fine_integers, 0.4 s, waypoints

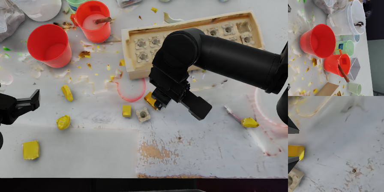R 357 -67 68, 0 -1 -100, -79 62 0, 40. L 363 334 207, 80 -19 -57, -25 -97 -4, 107. Camera 155 -5 857, 26 1 -97, 0 -100 -1
35673,-6726,6819,13704,-28238,89,4031,36279,33404,20702,26845,-3657,14130,10660

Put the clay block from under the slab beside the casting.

33736,-14358,7001,15910,-27030,52,4698,36279,33404,20702,26845,-3657,14130,10660
